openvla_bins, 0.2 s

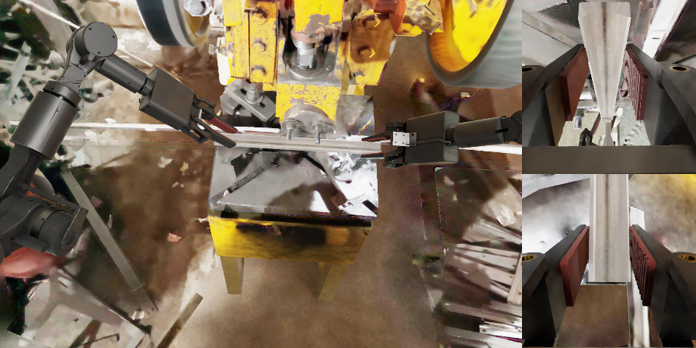R 248 -59 1048, -51 5 86, 7 -99 9, 30. L -73 -87 1051, 71 40 58, 7 -86 50, 28. Camera 935, 0 -50 -86

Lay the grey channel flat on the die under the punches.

128 127 128 127 129 128 169 128 128 128 128 129 127 168
